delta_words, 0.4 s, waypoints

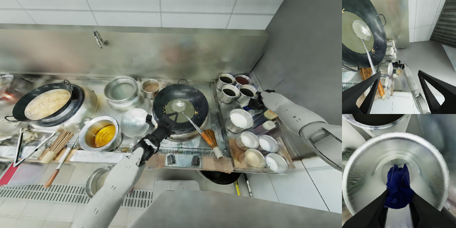R 665 731 531, 14 95 27, 90 -1 -44, 38. L 16 478 272, 59 18 79, 22 -97 5, 88. Base. Camera 846, 0 84 54, 100 0 0

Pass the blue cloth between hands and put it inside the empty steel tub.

R right 1 down 11 tipaway 0 open 24 L right 0 tipaway 0 open 2 B500500500
